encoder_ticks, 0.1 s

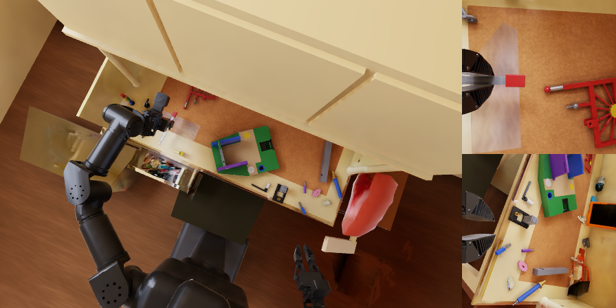R joints -39 -149 76 -161 -86 -8 3, 275 -314 203, 71 28 -65, 36 -93 0, 18. L joints -87 54 -82 -63 101 73 18, 559 420 59, 28 -2 -96, -5 -100 0, 12. Camera 413 46 1126, 11 4 -99, 38 -93 0
1604,348,2909,213,1068,1953,2079,18,1055,2666,1119,1334,3201,2880,2251,12

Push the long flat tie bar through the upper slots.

1604,348,2909,213,1068,1953,2079,19,1055,2695,1120,1266,3175,2868,2234,0
